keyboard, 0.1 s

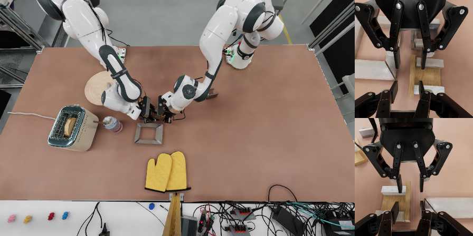R -144 870 337, 65 76 -1, -1 -1 -100, 44. L -97 876 334, -42 91 -1, -1 0 100, 43. Camera 931, -1 94 35, 100 1 0

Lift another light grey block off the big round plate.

R> a1 r3 s1 L> d1 r3
